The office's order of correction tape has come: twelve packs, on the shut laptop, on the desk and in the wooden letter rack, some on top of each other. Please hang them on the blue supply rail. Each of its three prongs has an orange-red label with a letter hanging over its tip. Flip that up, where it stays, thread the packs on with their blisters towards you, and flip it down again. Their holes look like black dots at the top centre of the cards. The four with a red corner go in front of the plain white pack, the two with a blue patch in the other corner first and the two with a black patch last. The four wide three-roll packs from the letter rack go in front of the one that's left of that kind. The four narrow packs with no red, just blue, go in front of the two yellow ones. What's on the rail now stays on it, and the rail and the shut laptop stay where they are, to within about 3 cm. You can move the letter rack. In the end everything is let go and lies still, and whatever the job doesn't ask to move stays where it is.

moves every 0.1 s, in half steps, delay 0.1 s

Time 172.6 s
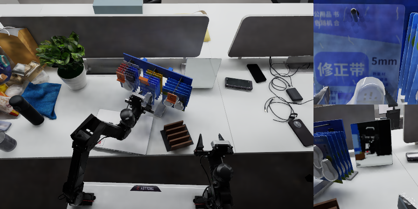C556 R562697346495499600599512505088 L489706408542491590591501458057

hold
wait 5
L500502500500500500532
L500500500500500500532
L500500500500500500527
L500500500500500500508
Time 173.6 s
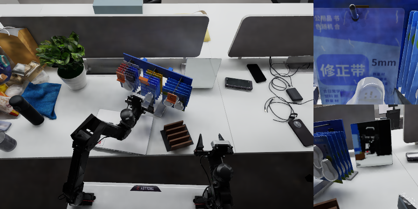C556 R562697346495499600599512505088 L489707408542492590591501458084

hold
hold
hold
L489484476498506504500
L476470454495512507500
L480466461497510506500
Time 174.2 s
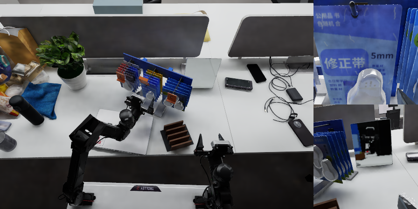C556 R562697346495499600599512505088 L487705404546495589589502454087

L487452477494516510500
L489448485485524518500
L485430474481534520500
L479434466480534521500
L481446458479536519500
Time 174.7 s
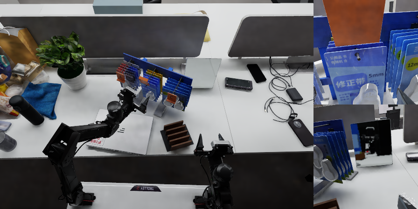C556 R562697346495499600599512505088 L483691400559505581580506441087

L482452457478536517500
L484452468478536515500
L484450477480538514500
L489448493483540510500
L492446502483542507500
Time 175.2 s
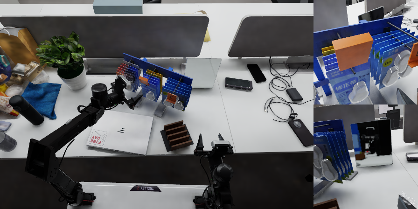C556 R562697346495499600599512505088 L478674394579523557558503419087

L523474517489528504500
L552506523490516503500
L548516516494508501500
L548512519
L553506528
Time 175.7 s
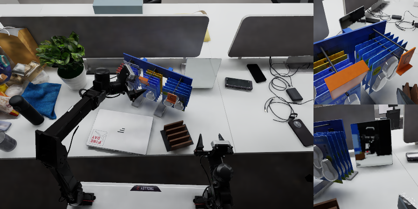C556 R562697346495499600599512505088 L485672399586527544546500411087

L545506523
L525504491
L508496466
L494498453
L487500450
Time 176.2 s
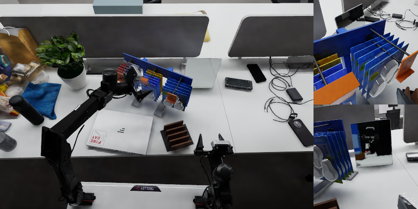C556 R562697346495499600599512505088 L492675398585528545547500412087

L484514456
L488526463
L493538476
L496542484
L503542501
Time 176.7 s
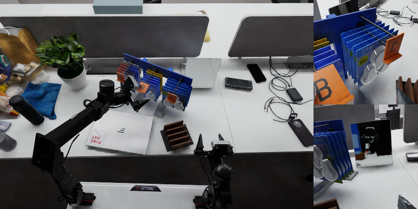C556 R562697346495499600599512505088 L489683390585527545547500412087

L509542511
L516536528
L518532536
L512512525
L506498510
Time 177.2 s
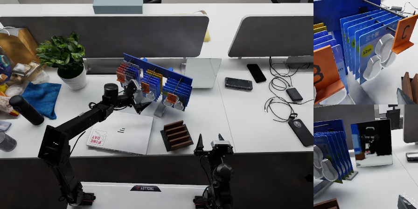C556 R562697346495499600599512505088 L491691394585527544546499411087

L501494506
L501494506
L489486481
L474478455
L466474436
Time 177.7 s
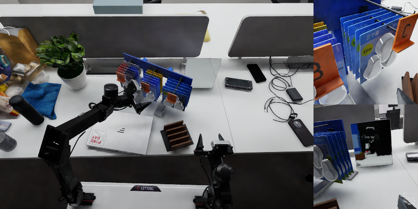C556 R562697346495499600599512505088 L489690391585527545547500411087

L456472442
L446480453
L444484458
L464490470
L472494475
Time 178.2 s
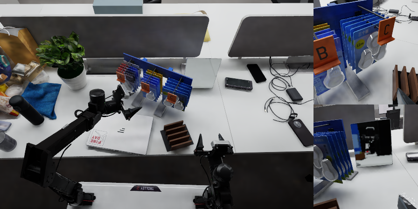C556 R562697346495499600599512505088 L479684382585525546547501412087

L473496476
L470494476
L476494479
L480498481
L486500483
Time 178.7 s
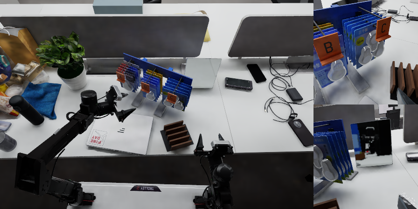C556 R562697346495499600599512505088 L473682378585525546547501412087

L487500485
L488500486
L488500486
L489500485
L493502488
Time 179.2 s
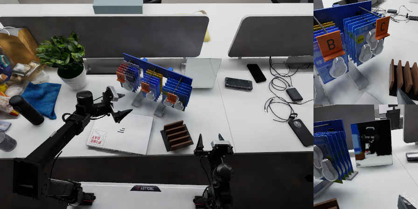C556 R562697346495499600599512505088 L470680376585526546547501412087

L498504492
L501504493
L501504493
L501504493
L501504493
L502502495
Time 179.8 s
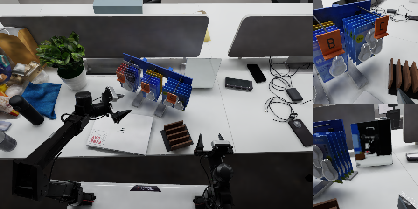C556 R562697346495499600599512505088 L469681376585526545547500412087

hold
hold
hold
hold
hold
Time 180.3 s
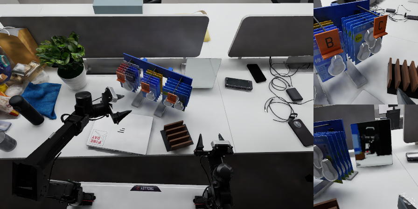C556 R562697346495499600599512505088 L469681375586526545546500411087

hold
hold
hold
hold
hold
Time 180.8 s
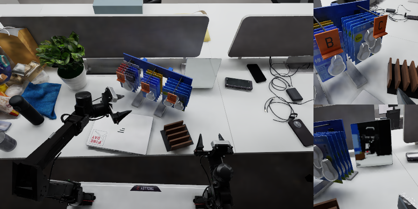C556 R562697346495499600599512505088 L469681375586526545546500411087

hold
hold
hold
hold
hold
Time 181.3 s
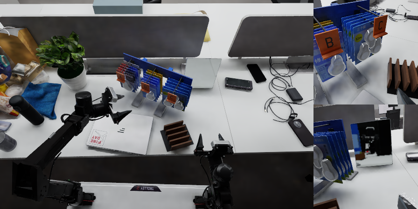C556 R562697346495499600599512505088 L469681375586526545546500411087

done
